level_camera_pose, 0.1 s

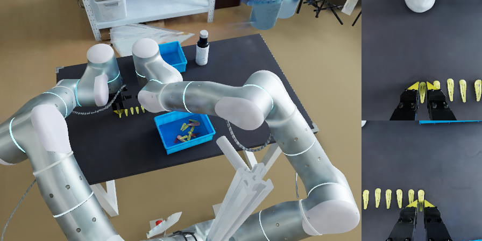R -131 1067 755, -1 100 1, 97 0 22, 10. L -292 1079 738, 0 100 0, 98 0 20, 12. Camera 1091, 0 85 53, 100 0 0
R467767439499600501597500522010 L427770434500600500598500520012

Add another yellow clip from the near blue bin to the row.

R468770439500600500597500522025 L427770434500600500598500520007
